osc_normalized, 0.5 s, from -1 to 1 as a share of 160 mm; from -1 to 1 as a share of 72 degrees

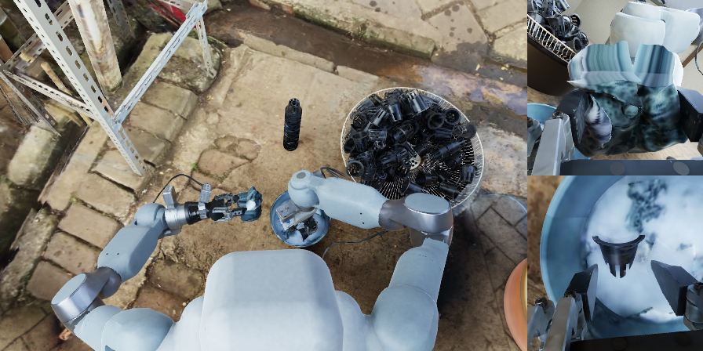R 379 -128 70, -11 -6 -99, 87 48 -13, 51. L 399 42 302, 9 -99 12, -76 1 66, 64. Camera -4 2 1545, 36 0 -93, -4 -100 -2

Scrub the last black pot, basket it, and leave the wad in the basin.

[-0.028, -0.017, -0.200, -0.004, 0.005, 0.005, 0.77, 0.000, 0.000, 0.000, 0.000, 0.000, 0.000, -0.13]
